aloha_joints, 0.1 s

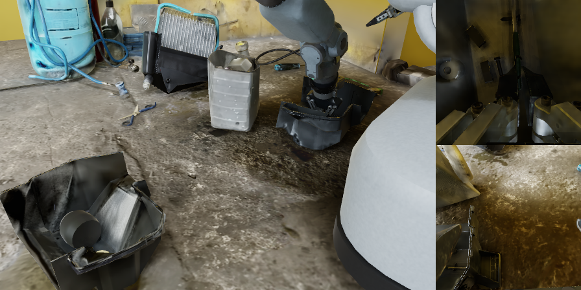R joints -129 58 68 112 39 -7 -25, 260 -460 287, 79 13 -61, 15 -99 -2, 101. L joints 15 -92 86 -68 -52 33 -5, 258 -232 40, 7 -41 -91, -100 -1 -7, 6. Camera -142 735 527, 55 -68 -48, -77 -64 0
[0.267, -1.598, 1.497, -1.188, -0.916, 0.584, -0.088, 0.05, -2.260, 1.006, 1.186, 1.947, 0.674, -0.116, -0.441, 1.00]

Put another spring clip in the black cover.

[0.279, -1.597, 1.486, -1.174, -0.900, 0.582, -0.078, 0.00, -2.260, 1.006, 1.186, 1.947, 0.674, -0.116, -0.441, 1.00]
